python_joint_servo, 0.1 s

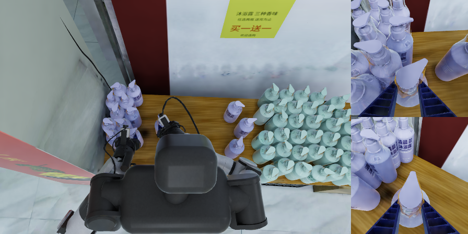R joints -28 -20 56 -103 5 54 -50, 389 66 193, 65 44 -62, 57 -82 1, 34. L joints 19 35 -24 -128 -14 44 48, 331 222 193, 78 -7 -62, -9 -100 0, 34. Camera -40 3 1474, 34 -1 -94, -1 -100 0
right.servo_j([-0.481, -0.344, 0.984, -1.801, 0.085, 0.944, -0.874])
right.gripper.move(0.034)
left.servo_j([0.337, 0.609, -0.426, -2.228, -0.242, 0.761, 0.835])
left.gripper.move(0.034)

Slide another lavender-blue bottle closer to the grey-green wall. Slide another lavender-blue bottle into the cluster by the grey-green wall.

right.servo_j([-0.491, -0.327, 0.985, -1.780, 0.088, 0.943, -0.871])
right.gripper.move(0.000)
left.servo_j([0.349, 0.623, -0.416, -2.227, -0.238, 0.739, 0.828])
left.gripper.move(0.000)
